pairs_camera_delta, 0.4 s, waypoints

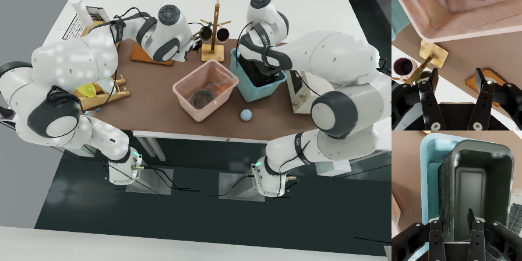R 302 -400 955, 21 14 97, 88 -45 -13, 38. L -22 -375 898, 17 -5 98, -87 47 18, 60. Camera 951, 1 -42 -91

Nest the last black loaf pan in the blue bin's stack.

R: position x=-4 y=-1 z=-54 rotation rx=+0.0 ry=+0.1 rz=+0.4 grip=+15 | L: position x=+0 y=+0 z=+0 grip=+1
